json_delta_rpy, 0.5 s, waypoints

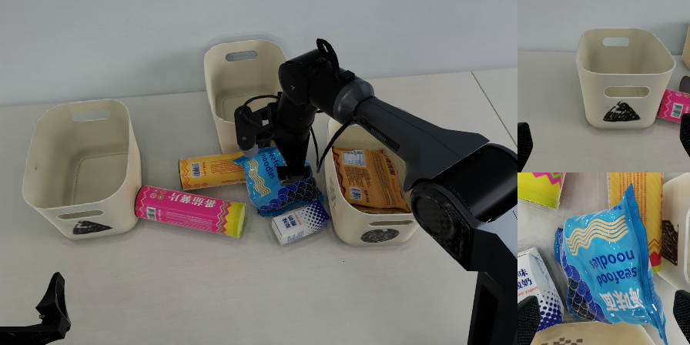R 401 -100 148, 16 10 -98, 99 0 16, 101. L 181 304 191, 96 2 -29, 4 -100 7, 105. Camera -37 -4 728, 57 -7 -82, -12 -99 0

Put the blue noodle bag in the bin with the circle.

{"right": {"position": {"x": 8.8, "y": 0.3, "z": -59.9}, "rotation": {"roll": -1.4, "pitch": -0.7, "yaw": -1.7}, "grip": 0.97}, "left": {"position": {"x": 0.0, "y": 0.0, "z": 0.1}}}
